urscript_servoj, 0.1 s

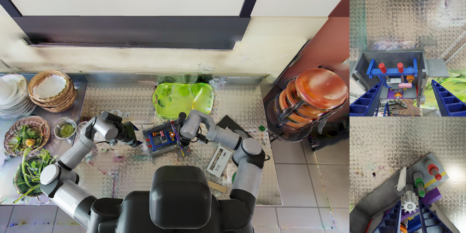R joints -73 -41 60 -93 -73 86 82, 390 -72 63, 1 1 -100, -96 30 -1, 28. L joints -43 65 -32 -103 86 73 -58, 404 178 100, 13 -38 -92, 94 34 0, 77. Camera 44 -2 1171, 41 -2 -91, 0 -100 2
servoj([-1.2825, -0.7148, 1.0523, -1.6177, -1.2808, 1.5073, 1.4386]) # right
rq_move(185) # right
servoj([-0.7581, 1.1414, -0.5606, -1.7996, 1.5043, 1.2673, -1.0136]) # left
rq_move(64) # left

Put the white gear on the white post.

servoj([-1.2829, -0.7150, 1.0534, -1.6175, -1.2812, 1.5063, 1.4387]) # right
rq_move(151) # right
rq_move(61) # left
